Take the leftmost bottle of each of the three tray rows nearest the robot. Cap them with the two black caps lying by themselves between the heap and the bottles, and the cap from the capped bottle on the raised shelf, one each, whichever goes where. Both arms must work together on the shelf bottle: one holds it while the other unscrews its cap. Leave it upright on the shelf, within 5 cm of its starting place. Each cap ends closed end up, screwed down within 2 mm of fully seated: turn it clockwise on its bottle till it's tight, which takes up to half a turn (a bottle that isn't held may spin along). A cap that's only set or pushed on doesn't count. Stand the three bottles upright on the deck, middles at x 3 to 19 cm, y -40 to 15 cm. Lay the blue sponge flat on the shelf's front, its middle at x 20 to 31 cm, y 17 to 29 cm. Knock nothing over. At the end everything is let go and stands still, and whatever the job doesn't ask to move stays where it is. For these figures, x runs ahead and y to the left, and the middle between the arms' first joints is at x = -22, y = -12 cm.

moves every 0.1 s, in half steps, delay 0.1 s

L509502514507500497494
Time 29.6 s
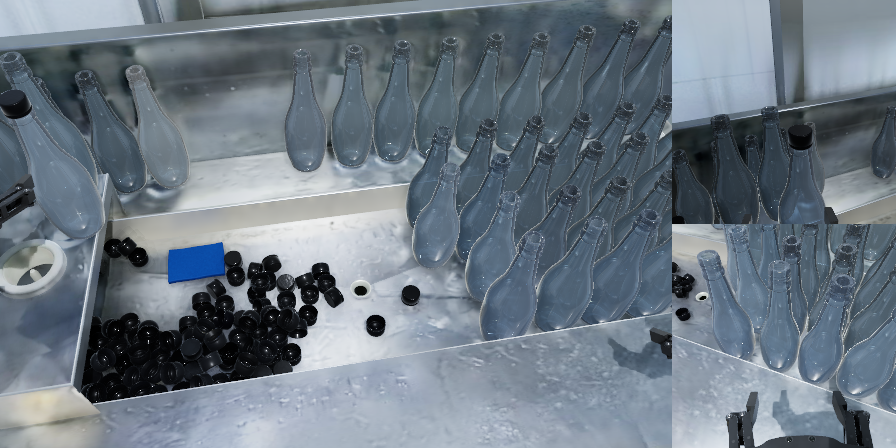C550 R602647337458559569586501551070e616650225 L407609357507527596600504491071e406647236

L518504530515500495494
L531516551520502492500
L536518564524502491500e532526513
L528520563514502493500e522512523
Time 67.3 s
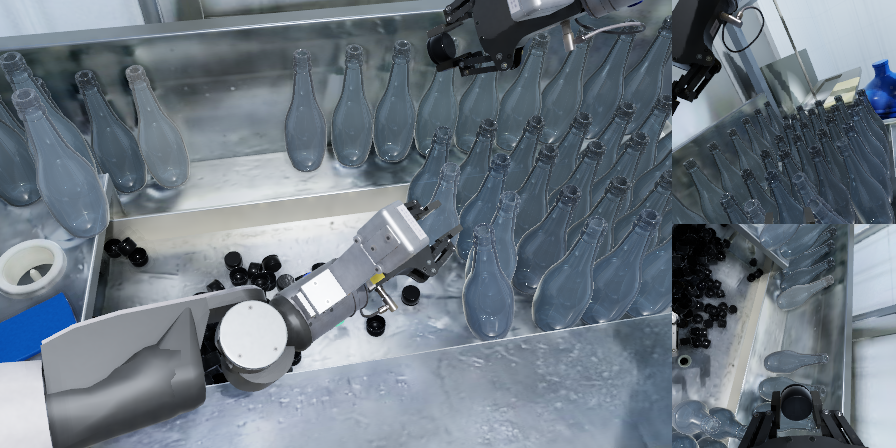C550 R527585382427562530472433569028e604573293 L532622356574511566558538428036e414596277

L500500500500500500524
L500500500500500500512
hold
hold
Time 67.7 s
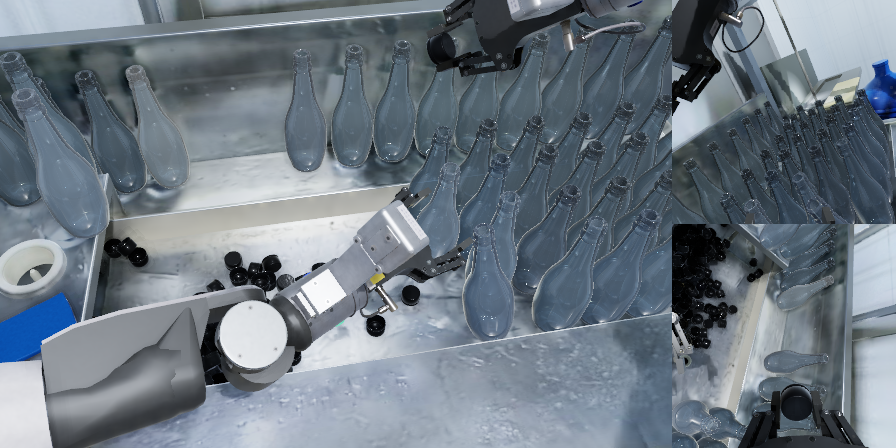C550 R527585382427562530472433569028e604573293 L532622356574511566558538428066e414597277

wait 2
L503510495497496495500
L506520489492492488500
L516546473482486476500
L520564463474480466500
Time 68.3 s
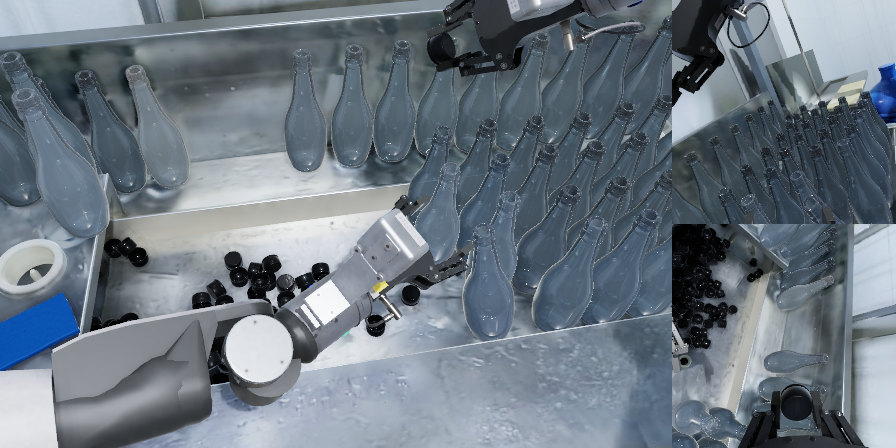C550 R527585382427562530472433569028e604573293 L532625355571509569564532430066e415600277

L530578461469480461500
L533576468467478459500
L535570476469478459500e553608502
L534564484471478462500e556604495
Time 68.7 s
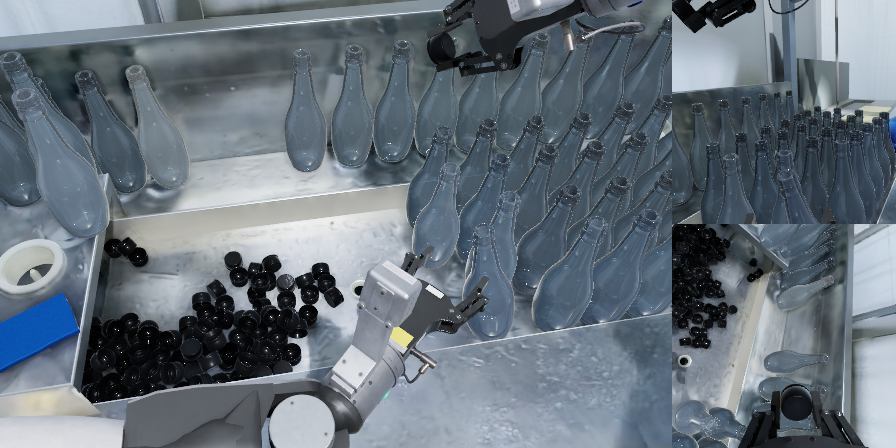C550 R527585382427562530472433569028e604573293 L537638349561505579579498439066e421616279

L522546492477484473500
L516530493485490483500
L504512501493494493500
L502506500
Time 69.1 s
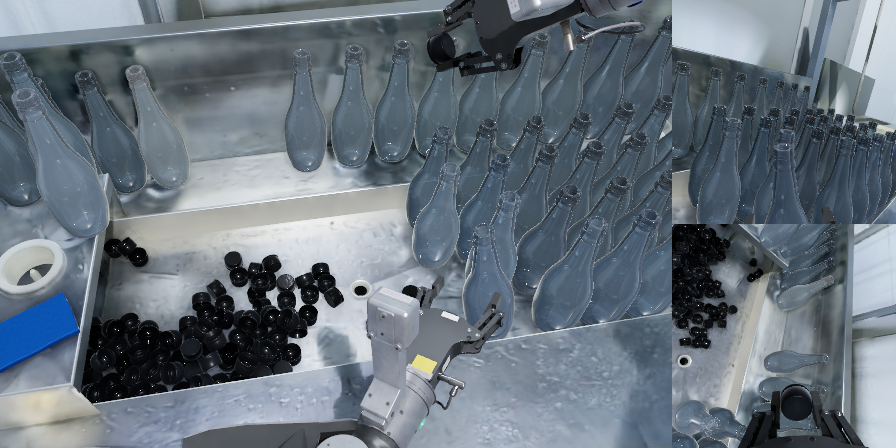C550 R527585382427562530472433569028e604573293 L541646347554506584583476449066e429629279

L497500504
hold
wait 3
L506504511500500500487
L514508521500500500487
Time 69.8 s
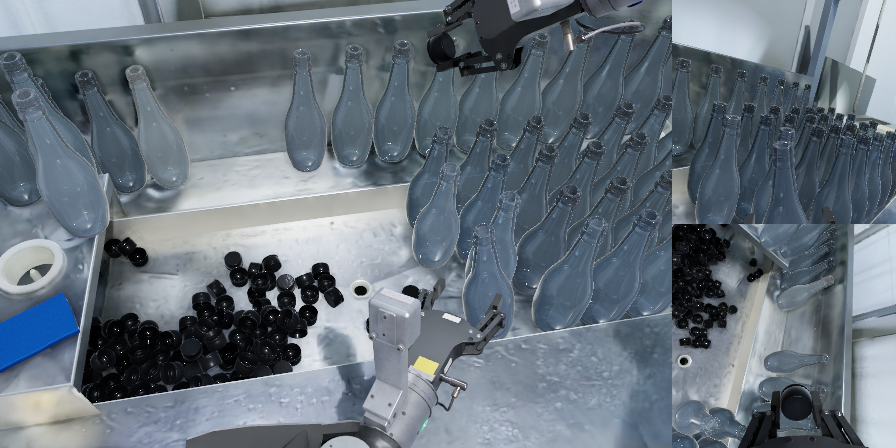C550 R527585382427562530472433569028e604573293 L541647347554507584583476449064e430630279

L528510534500500500492
L536514544
L534510545
L529506540
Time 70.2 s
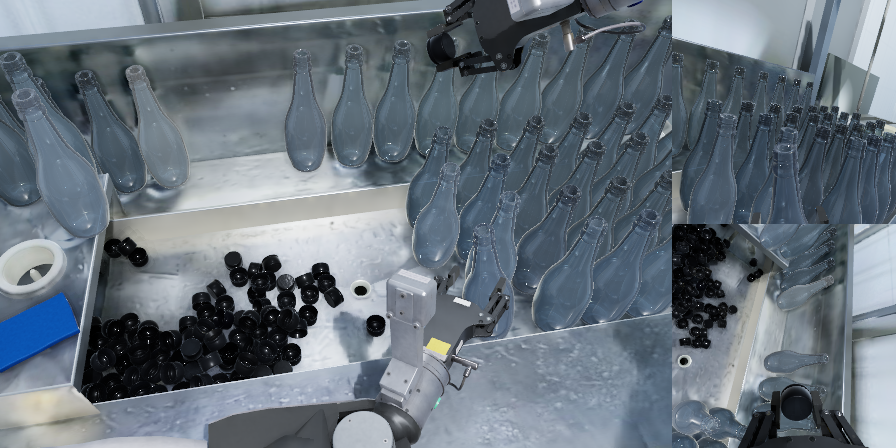C550 R527585382427562530472433569028e604573293 L547649355554507584583476449054e436631281

L521502529
L515500517e517514497
L507500505e509512496
hold
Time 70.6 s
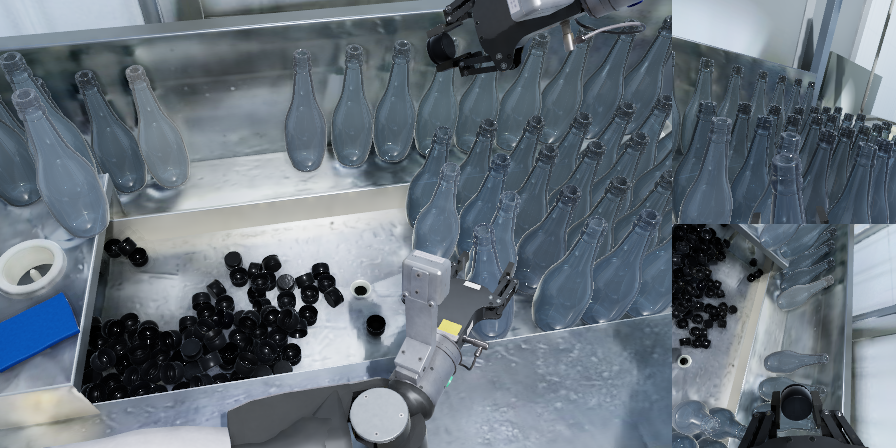C550 R527585382427562530472433569028e604573293 L550650360553507584583476449054e441632282

hold
hold
L505500503
L509500508
L508500510
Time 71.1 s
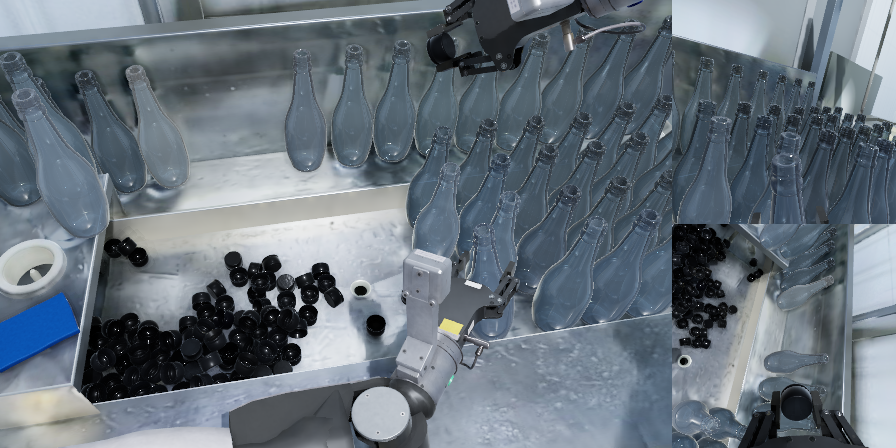C550 R527585382427562530472433569028e604573293 L550650361553507584583476449054e441632282

L506500509
L505500505
hold
hold
